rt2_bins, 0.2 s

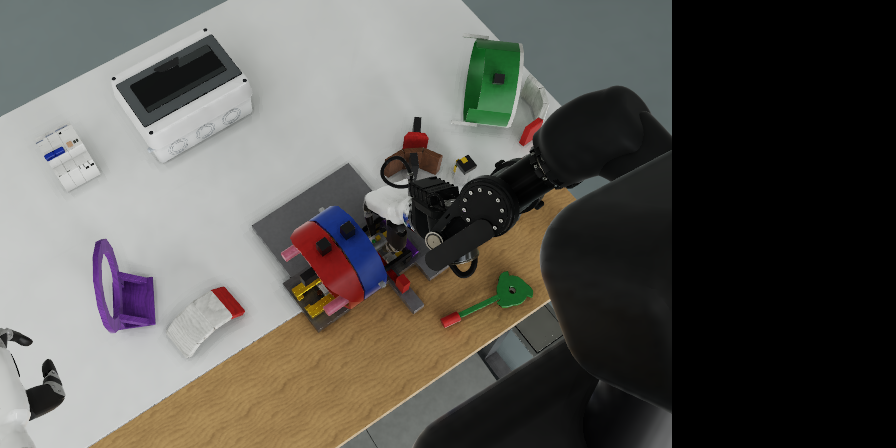R 410 -70 55, -13 65 -75, 99 6 -12, 22, tips -110 116 151, -124 163 166, -106 114 121, -122 112 104, -143 110 95. L 416 408 291, 46 -64 -61, 88 24 42, 25, tips 48 113 187, 51 175 197, 52 125 145, 71 130 131, 93 133 126. Camera 27 244 1173, 36 -22 -91, -52 -85 0

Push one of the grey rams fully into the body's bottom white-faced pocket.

0 128 128 128 128 128 127 255 128 128 128 128 128 128 128 128 128 128 128 128 128 128 128 128 128 128 128 128 128 176 128 128 128 128 128 128 128 128 128 128 128 128 128 128 128
